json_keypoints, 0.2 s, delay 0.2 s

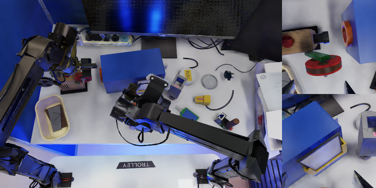R 286 -57 184, 79 -21 -58, -39 -90 -21, 77. L 348 197 208, 27 -4 -96, -2 -100 4, 57. Camera 7 -2 856, 37 -3 -93, -2 -100 3
{"right": {"points": [191.0, -32.2, 252.8, 304.6, -14.0, 193.6, 266.7, -100.7, 173.4]}, "left": {"points": [315.4, 201.9, 323.5, 347.5, 158.2, 209.7, 349.3, 235.4, 206.8]}}

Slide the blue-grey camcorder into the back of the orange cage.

{"right": {"points": [207.1, -75.7, 257.0, 311.7, -71.5, 182.5, 269.2, -152.3, 174.6]}, "left": {"points": [268.2, 182.2, 335.0, 315.2, 137.6, 227.0, 318.8, 214.1, 224.2]}}
